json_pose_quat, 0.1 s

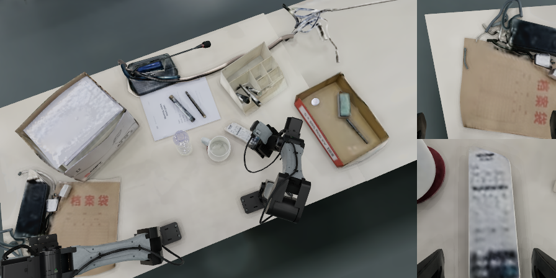R 225 -268 56, 50 42 -76, 61 -79 -4, 70. L 48 491 352, 10 52 -85, 98 -18 0, 98. Camera 3 11 1331, 22 -8 -97, -34 -94 0
{"right": {"position": [0.225, -0.268, 0.056], "rotation": [0.129, -0.889, -0.298, -0.324], "gripper": 0.070}, "left": {"position": [0.048, 0.491, 0.352], "rotation": [0.175, -0.738, -0.616, -0.211], "gripper": 0.098}}

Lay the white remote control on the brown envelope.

{"right": {"position": [0.232, -0.265, 0.070], "rotation": [0.131, -0.876, -0.302, -0.353]}, "left": {"position": [0.048, 0.490, 0.352]}}
